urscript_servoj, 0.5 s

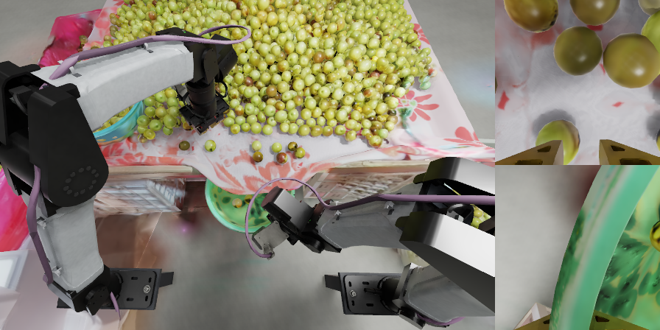R joints 55 108 30 7 4 -78, 175 -78 291, 24 23 -94, 69 64 34, 8. L joints -29 126 106 -68 -8 -70, 392 120 440, 9 10 -99, 66 -75 -1, 18. Camera 54 2 923, 42 1 -91, 2 -100 -1
servoj([0.9669, 1.8858, 0.5245, 0.1236, 0.0678, -1.3606]) # right
rq_move(234) # right
servoj([-0.5030, 2.2019, 1.8574, -1.1912, -0.1315, -1.2195]) # left
rq_move(205) # left

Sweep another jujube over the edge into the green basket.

servoj([0.9772, 1.8915, 0.5374, 0.1137, 0.0713, -1.3482]) # right
rq_move(255) # right
servoj([-0.4743, 2.2510, 1.7401, -1.0245, -0.1330, -1.1714]) # left
rq_move(206) # left
